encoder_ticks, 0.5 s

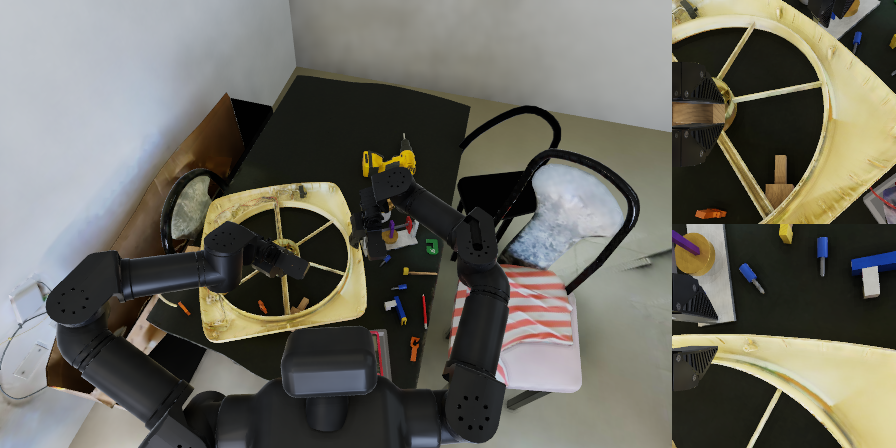R joints -100 -28 104 -64 14 -55 68, 544 -113 133, 17 1 -98, -9 100 0, 25. L joints -136 48 -125 -132 31 40 -47, 437 114 209, 37 -17 -91, -77 50 -41, 18. Camera -105 -22 1185, 57 -1 -82, -4 -100 -2
913,1734,3232,1319,2204,1427,2826,25,497,2597,621,549,2403,2499,1518,18

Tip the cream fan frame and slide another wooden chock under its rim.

913,1734,3232,1319,2204,1427,2826,26,538,2524,579,802,2243,2190,1354,0
